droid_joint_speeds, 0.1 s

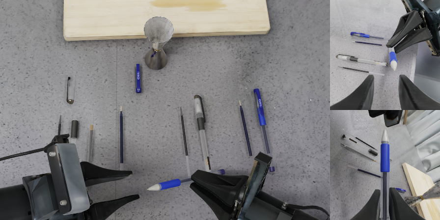R joints 13 66 -23 -72 -46 1, 240 -81 108, 51 81 -29, 67 -16 72, 9. L joints -24 73 -44 -78 46 99, 230 23 144, 24 -86 -44, -96 -27 1, 25. Camera 154 5 718, 30 -6 -95, -2 -100 6

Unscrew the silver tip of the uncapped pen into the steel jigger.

[0.00, 0.00, 0.00, 0.00, 0.00, 0.00, 1.00, -0.04, -0.02, 0.02, -0.03, -0.05, 0.01, 0.74]
